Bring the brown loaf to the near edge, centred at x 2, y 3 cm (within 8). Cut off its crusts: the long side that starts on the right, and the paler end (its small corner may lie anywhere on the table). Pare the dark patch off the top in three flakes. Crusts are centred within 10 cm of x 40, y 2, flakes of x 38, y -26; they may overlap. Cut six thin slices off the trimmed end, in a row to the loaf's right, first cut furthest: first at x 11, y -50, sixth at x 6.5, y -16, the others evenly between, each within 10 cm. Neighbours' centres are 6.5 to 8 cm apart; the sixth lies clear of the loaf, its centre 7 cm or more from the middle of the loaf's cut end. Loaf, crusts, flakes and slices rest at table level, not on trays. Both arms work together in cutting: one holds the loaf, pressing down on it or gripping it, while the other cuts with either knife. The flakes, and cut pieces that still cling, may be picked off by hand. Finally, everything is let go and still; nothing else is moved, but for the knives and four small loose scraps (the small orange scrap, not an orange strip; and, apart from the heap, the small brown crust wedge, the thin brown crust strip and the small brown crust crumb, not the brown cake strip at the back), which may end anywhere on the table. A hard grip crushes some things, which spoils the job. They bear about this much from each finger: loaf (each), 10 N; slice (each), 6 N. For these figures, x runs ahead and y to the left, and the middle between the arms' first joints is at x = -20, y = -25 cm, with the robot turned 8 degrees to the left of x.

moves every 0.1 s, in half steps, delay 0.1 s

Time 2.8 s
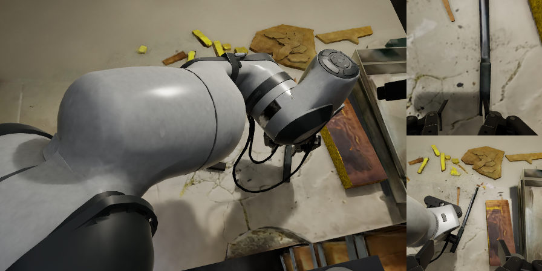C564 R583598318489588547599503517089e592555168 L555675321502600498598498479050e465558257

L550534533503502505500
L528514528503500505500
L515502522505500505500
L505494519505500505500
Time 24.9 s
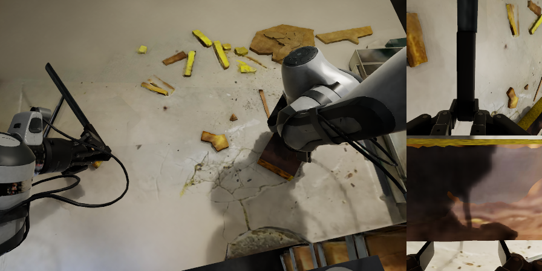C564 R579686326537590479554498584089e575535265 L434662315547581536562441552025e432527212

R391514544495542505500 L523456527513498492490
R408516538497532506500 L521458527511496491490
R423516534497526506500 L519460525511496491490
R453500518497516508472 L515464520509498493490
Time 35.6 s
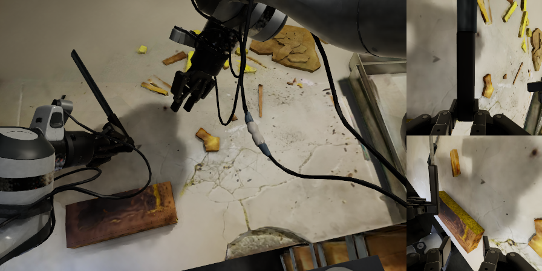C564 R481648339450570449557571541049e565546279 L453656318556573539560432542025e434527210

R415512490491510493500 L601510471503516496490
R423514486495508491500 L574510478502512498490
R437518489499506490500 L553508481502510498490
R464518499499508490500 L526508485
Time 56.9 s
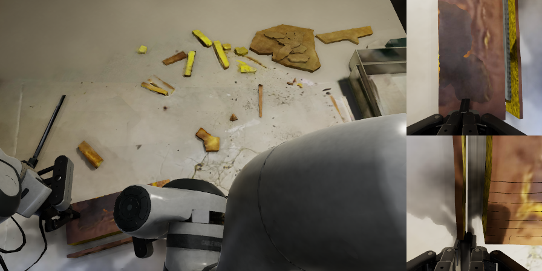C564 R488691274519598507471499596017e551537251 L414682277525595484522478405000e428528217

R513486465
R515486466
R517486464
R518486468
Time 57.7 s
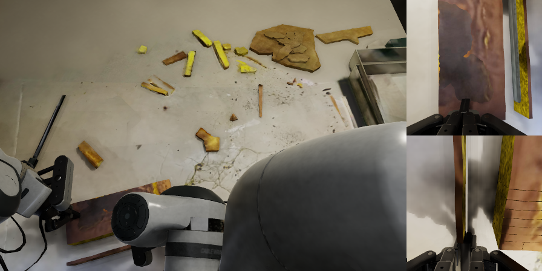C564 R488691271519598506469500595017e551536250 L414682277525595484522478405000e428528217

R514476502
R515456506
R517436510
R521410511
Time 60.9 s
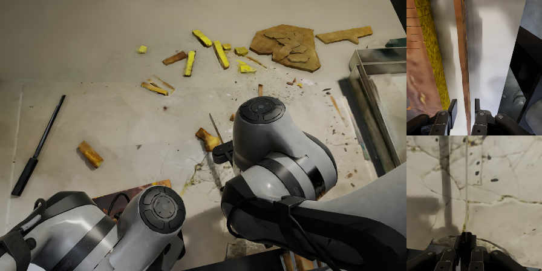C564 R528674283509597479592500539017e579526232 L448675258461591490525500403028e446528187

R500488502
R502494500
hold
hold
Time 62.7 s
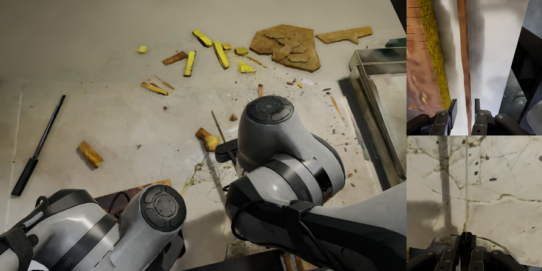C564 R529673283507598481593500537017e581526229 L448675258460591490525500403028e446528188

R497500504
R497498504
R497498504
hold
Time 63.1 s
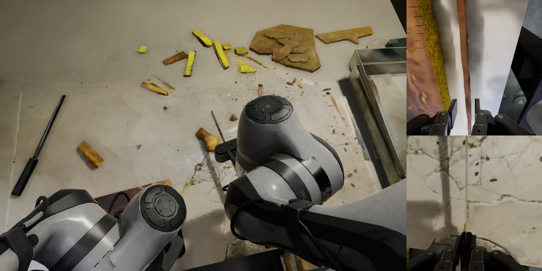C564 R528673283507598481593501537017e581526230 L448675258460591490525500403028e446528188

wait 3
L500514502
L500528502500498500500
L500540502
L504550501
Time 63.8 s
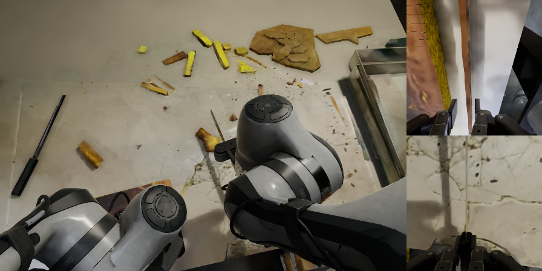C564 R528673284507598481593501537017e580526230 L447676259459591490526501403028e446527190

L506554499
L508554497
L510548497
L512544500
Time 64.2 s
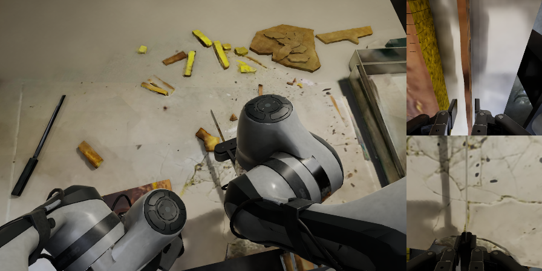C564 R528673284507598481593501537017e580526230 L446682258459591490526501403028e447527198

L514530502
L514520502
L512512504499500496479
L510508503501500496479
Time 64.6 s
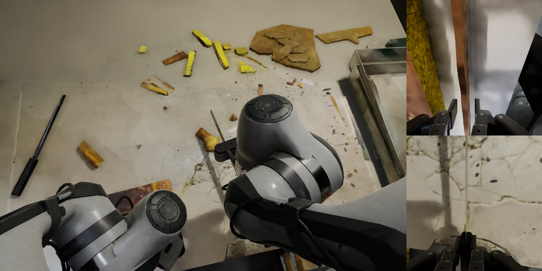C564 R528673284507598481593501537017e580526230 L447686258459591489526500404028e447527205

L508506503501500496480
L508506503
L508506503
L506506501
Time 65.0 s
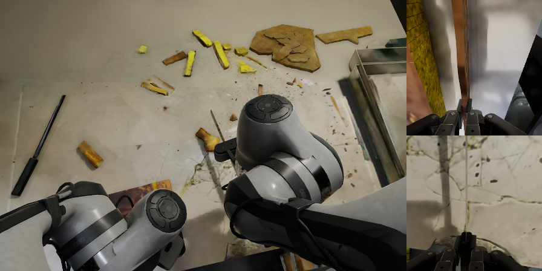C564 R528673284507598481593501537017e580526230 L447686258460591489527500404008e447527205

L506506499
L506504499
L504482499
L504460499
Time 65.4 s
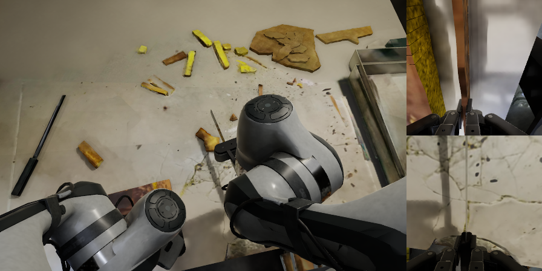C564 R528673283507598480593501537017e580526230 L448686259461591489527500404008e447527204

L502430500
L497402504
L489394525504506503500
L484398542506510503500
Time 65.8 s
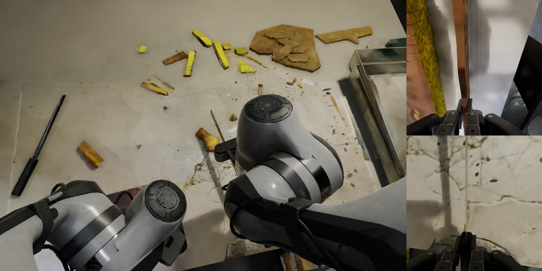C564 R528673283507598480593501537017e580526230 L448679260461591487527497404008e447527199

L480424574506518501500
L477452598502522498500
L470470619498522500500
L466486635496520499500
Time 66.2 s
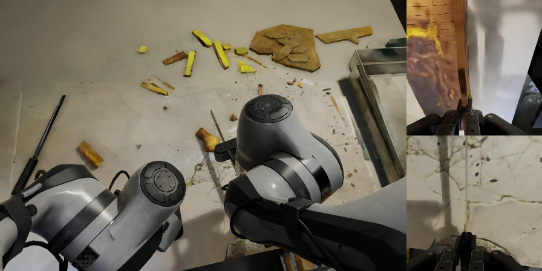C564 R528673283507598480593501537017e580526230 L446671271459591495518502402008e446527194

L467498655492512497500
L469506669492506497500
L469508683490504497500
L466510687490502497500
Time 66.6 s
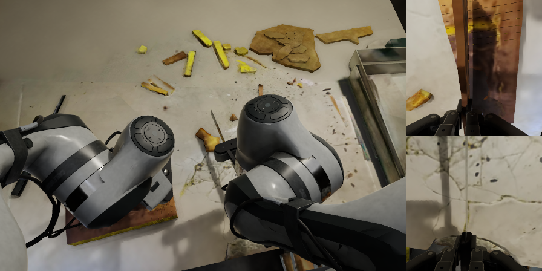C564 R528673283507598480593501537017e580526230 L440669298459591499510504401008e442528213

L465508681492500499500
L464504675492502501500
L465498671494502503500
L467492669494504503500
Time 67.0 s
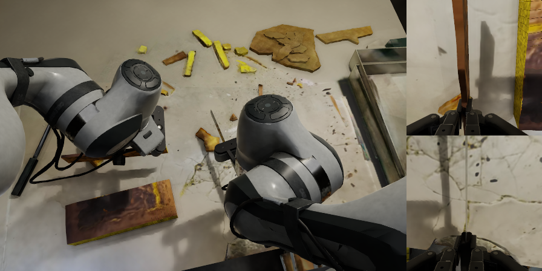C564 R528673283507598480593501537017e580526230 L436671321461592498511502401008e435534234

L467492665493504505500
L470492661495504505500
L479508626495504505500
L487522593495506505500
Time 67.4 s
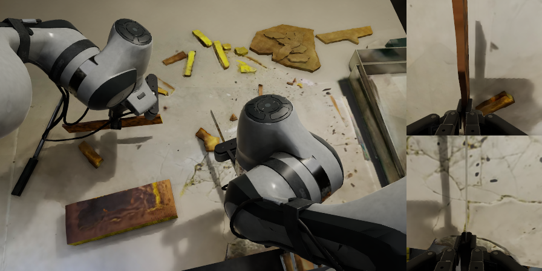C564 R528673283507598480593501537017e580526230 L431672345462592497511502401008e430543250

L495538552493506507500
L500548526495506507500
L502538512495504507500
L503528508497504506500
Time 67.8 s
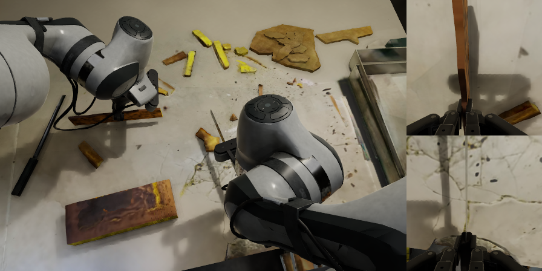C564 R528673283507598480593501537017e580526230 L429681353462592496510500401008e429552259

L501514510501502506500
L501508510501502506500
L499496508501502506500
L499496508501502506500
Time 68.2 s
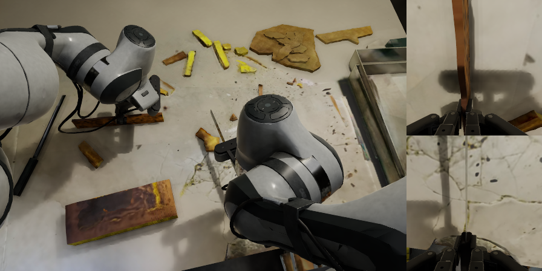C564 R528673283507598480593501537017e580526230 L430687353462592495509499400008e429555262

L501496508501500506500
L501494508501500506500
L501494508
L501494508
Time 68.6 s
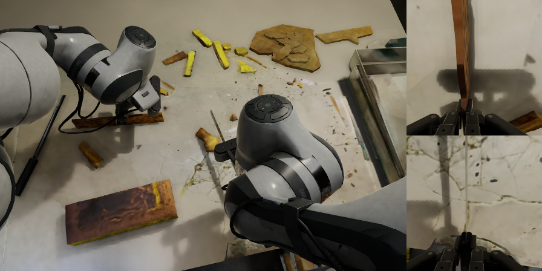C564 R528673283507598480593501537017e580526230 L429687353461592495509499400008e429555262

L501492508
L501494506
L500494502
L498494500
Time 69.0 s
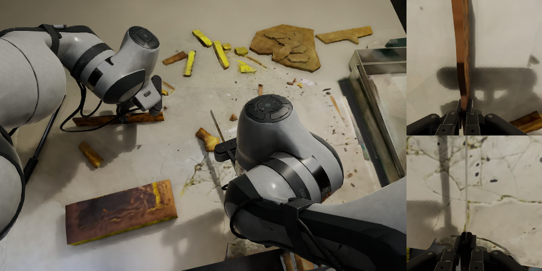C564 R528673283507598480593501537017e580526230 L430687355460591496509500400008e431556263

L498494498
L499494496
L499494496
L499494496
L499494496
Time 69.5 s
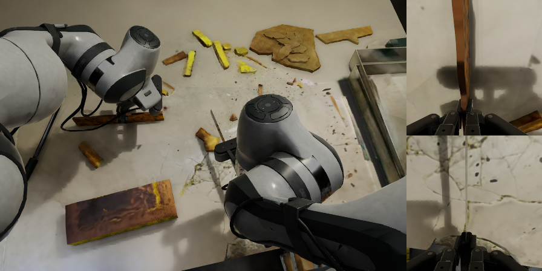C564 R528673284507598480593501537017e580526230 L430687355459591496509500400008e431556263

L500494498
L500494498
L500494498
L501496496
L501496496
L501496496
L501496496
L501496496
L501496496
L501496496
L501498496
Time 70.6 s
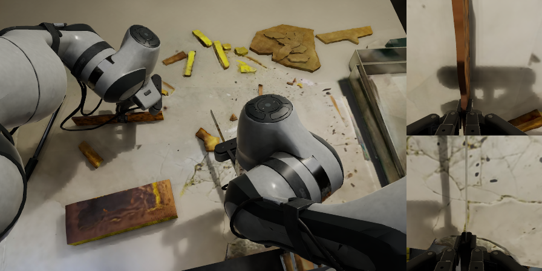C564 R528673284507598480593501537017e580526230 L429686355459591496509500400008e431556263

L501500494
L501502494
L501502494
L501502496
hold
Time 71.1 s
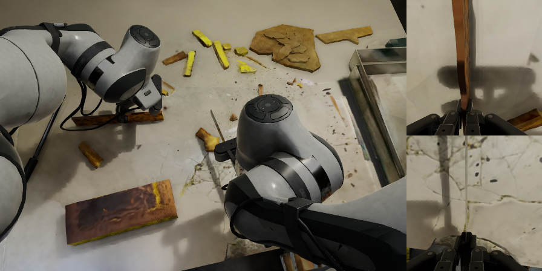C564 R528673284507598480593501537017e580526230 L429686354459591496509499400008e431555263

hold
hold
hold
L502502498500500498521
L500502498500500498521
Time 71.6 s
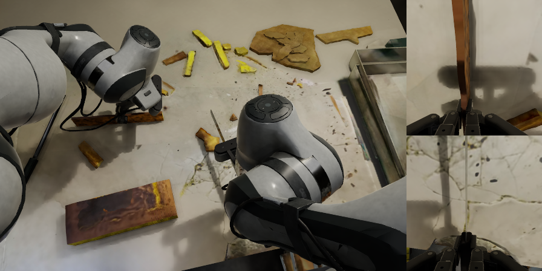C564 R528673284507598480593501537017e580526230 L429686354459591496509499400008e431555263

L502502498500500498520
L502502498500500498507
L502482500
L502460500
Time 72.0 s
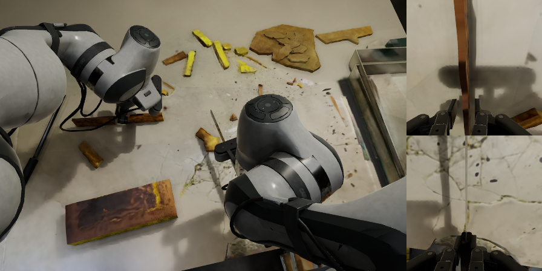C564 R528673284507598480593501537017e580526230 L429685354459591496509499400029e431554262

L501438490
L503424476
L507434422
L509450376
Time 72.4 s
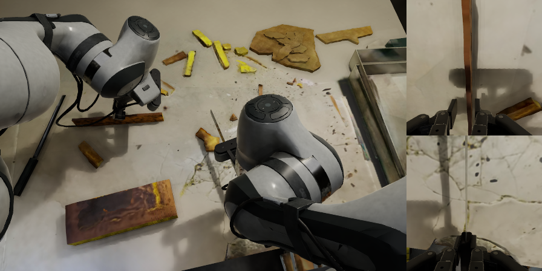C564 R528673284507598480593501537017e580526230 L429677354458591497509501400029e432550258

L512470324
L514480296
L514482280
L513480274
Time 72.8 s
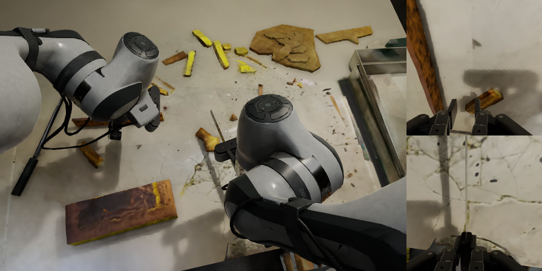C564 R528673284507598480593501537017e580526230 L432673327458591495507498400029e435537240

L507478285505496497500
L499476298506496497500
R478500495 L488480337505496493472
R457498490502502500490 L481482372505494491472
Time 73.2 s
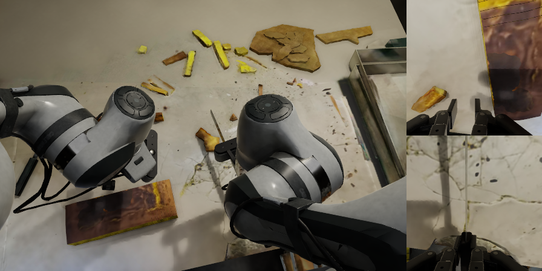C564 R528672284507598481593501537017e580526230 L431672296458591494509497400028e439529218

R410498478504506501490 L476486412502490472472
R369500466504510501490 L472490440498484453489
R333504455504514501490 L463494463496480441500
R311510448502516502490 L455498478496480437500
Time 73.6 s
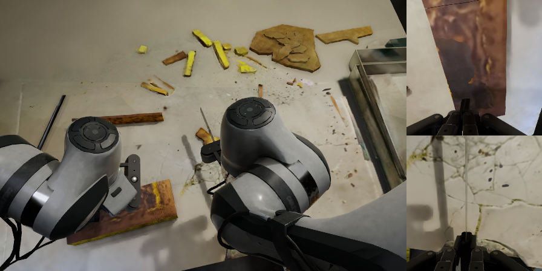C564 R515669281507599485593499537017e577527231 L426672281475596487516491402001e439526203

R317522451499516504490 L448502485497480435500
R330534457497516504490 L443506486495478435500
R363550467498512502490 L447512491494480441500
R388562477498510500490 L452518497493482447500
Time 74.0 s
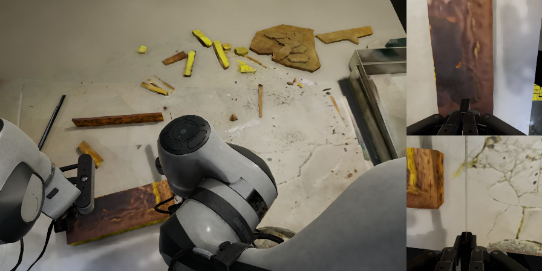C564 R492669275505599487595500533017e569528237 L418672274510598484523482404001e434526201

R414566482500508500490 L466528514495488465500
R429564484500506500490 L476536525495494481500
R450556485 L486540530495496491500
R465548487 L492540531
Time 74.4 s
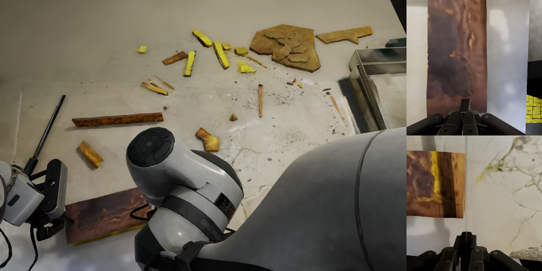C564 R483675273505599486595500532017e562531244 L415676272524595482524476406001e430527206

R475542491 L491540533
R479540491 L491538533
R481534491 L493536533
R483530490 L493536533
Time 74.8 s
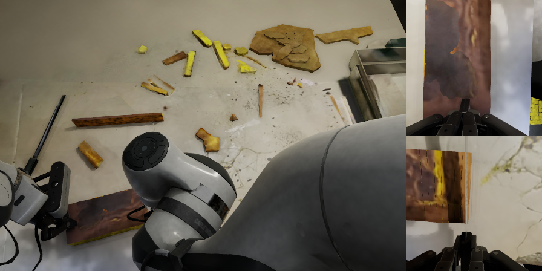C564 R482678273505599486595500532017e559532247 L414681272525595481525475407001e429527212

R483526490 L495526534
R483522492 L495522534
R483522492 L495518534
R485522492 L495518534
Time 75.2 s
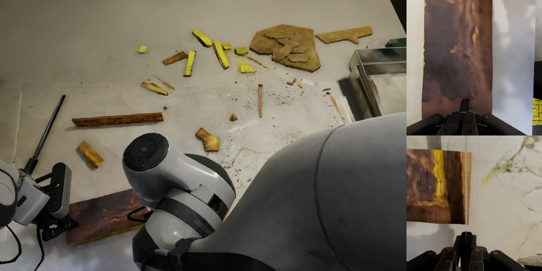C564 R481679273505599486595500532017e558533247 L414682272526595481525474407000e428528214

R487522490 L495518534
R491516495 L495518534
R496510499 L494518529
L495518525
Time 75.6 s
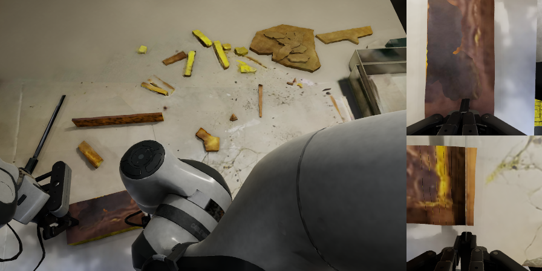C564 R480682272505599486595500530017e556534249 L414682273526595481525475406000e428528215

L495516525
R500496500 L495516524
R502496500 L495516524
R502496500 L495516524
R502496500 L495516524
R502496500 L495516524
R502496500 L495516524
R502496500 L495516524
R502496500 L495516524
R502496500 L495516524
R502496500 L495516524
R502496500 L495516524
R502496500 L495516524
R502496500 L495516524
R502496500 L495516524
R502496500 L495516524
L495516524
L495516524
L495516524
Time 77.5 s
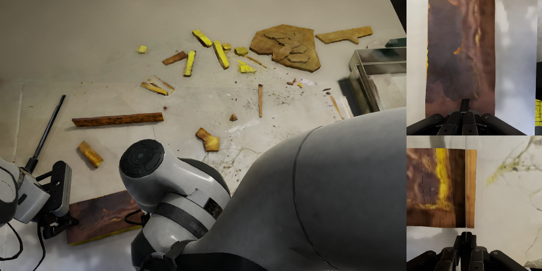C564 R479681272504599487595500530017e556534249 L414682273526595481525475406000e428528215

R504500499 L495516524
R504500499 L495516524
R498502498 L495516524
R490506499 L495516524
R486508500 L495516524
R480510499 L495516524
R480512499 L495516524
R478514499 L495516524
R480520501 L495516524
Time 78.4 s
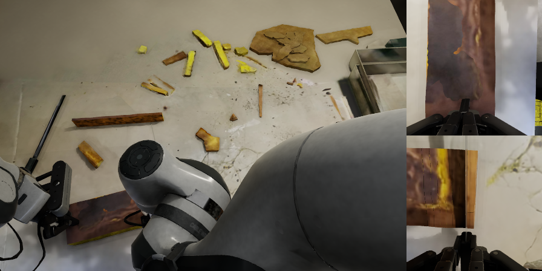C564 R479681272505599487595499531017e556534249 L414682273526595481525475406000e428528215

R480524501 L495516524
R486524500 L495516524
R492524499 L495516524
R490524499 L495516524
R490524499 L495516524
R490524499 L495516524
R490524499 L495516524
R490524499 L495516524
R490522499 L495516524
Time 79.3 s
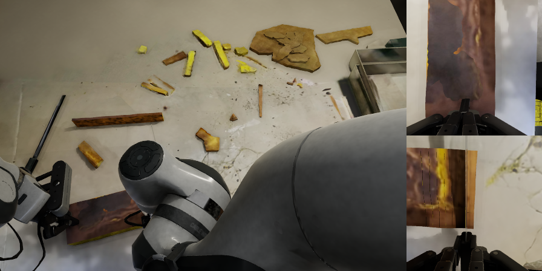C564 R479682272505599487595499531017e556534249 L414682273526595481525475406000e428528215

R490518499 L495516524
R492512499 L495516524
R492502501 L495516524
R492496501 L495516524
